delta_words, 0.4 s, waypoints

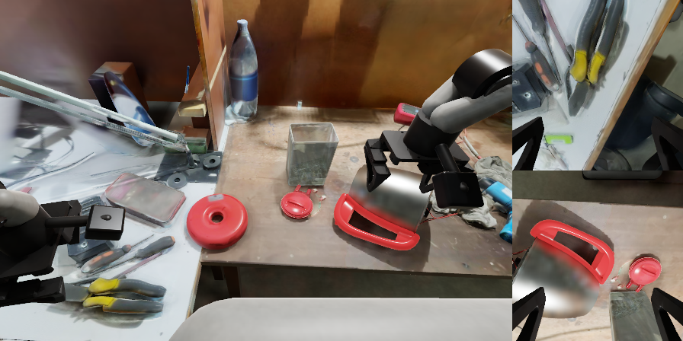R 242 326 280, -2 100 -1, -100 -2 1, 89. L -288 376 161, -5 100 -1, 25 0 -97, 89. Base. Camera 557, 0 72 70, 100 0 0

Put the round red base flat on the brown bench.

R right 0 tipaway 0 close 1 L right 0 tipaway 0 open 1 B520502500
